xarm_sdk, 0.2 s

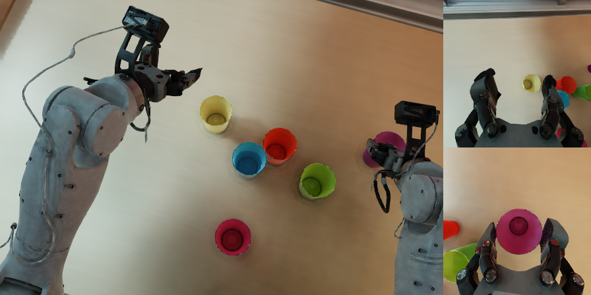R 582 -238 97, 62 16 -76, 17 -98 -7, 81. L 556 220 244, 79 -23 -57, -18 -97 15, 79. Camera 222 25 939, 28 9 -96, 30 -95 0
right.set_servo_cartesian([582.2, -238.2, 96.7, -174.8, -39.9, 6.6])
right.set_gripper_position(575)
left.set_servo_cartesian([555.6, 219.7, 243.9, 165.7, -53.9, 1.0])
left.set_gripper_position(559)

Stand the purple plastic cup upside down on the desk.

right.set_servo_cartesian([578.8, -221.8, 133.8, -157.4, -39.5, -6.2])
right.set_gripper_position(288)
left.set_servo_cartesian([548.3, 201.8, 240.7, 145.3, -48.8, 16.8])
left.set_gripper_position(555)
